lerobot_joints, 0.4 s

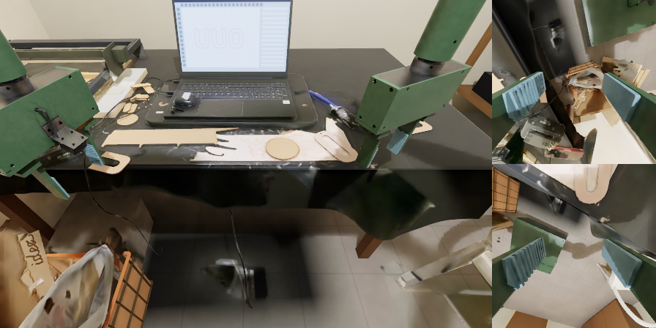R joints 54 72 -42 -95 141 75 24, 454 -257 90, 0 1 -100, 42 -91 -1, 72. L joints -14 64 -31 -111 -118 118 12, 419 271 89, 0 0 -100, -95 31 0, 73. Torso joints 410. Base. Head -3 44. Camera 141 -5 377, 71 -2 -70, -3 -100 -1
{"right_j1.pos": 54.1, "right_j2.pos": 71.5, "right_j3.pos": -41.8, "right_j4.pos": -94.5, "right_j5.pos": 141.3, "right_j6.pos": 74.7, "right_j7.pos": 24.1, "right_grip.pos": 84, "left_j1.pos": -14.2, "left_j2.pos": 63.9, "left_j3.pos": -31.0, "left_j4.pos": -111.3, "left_j5.pos": -118.5, "left_j6.pos": 118.3, "left_j7.pos": 12.2, "left_grip.pos": 85, "t1.pos": 410.4, "forward.pos": 0.0, "left.pos": 0.0, "turn_left.pos": 0.0, "pan.pos": -3.0, "tilt.pos": 44.0}

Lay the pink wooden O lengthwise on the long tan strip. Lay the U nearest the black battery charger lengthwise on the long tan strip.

{"right_j1.pos": 54.1, "right_j2.pos": 71.5, "right_j3.pos": -41.8, "right_j4.pos": -94.5, "right_j5.pos": 141.3, "right_j6.pos": 74.7, "right_j7.pos": 24.1, "right_grip.pos": 84, "left_j1.pos": -14.2, "left_j2.pos": 63.9, "left_j3.pos": -31.0, "left_j4.pos": -111.3, "left_j5.pos": -118.5, "left_j6.pos": 118.3, "left_j7.pos": 12.2, "left_grip.pos": 83, "t1.pos": 410.3, "forward.pos": 19.7, "left.pos": 1.0, "turn_left.pos": 0.0, "pan.pos": -3.0, "tilt.pos": 43.8}
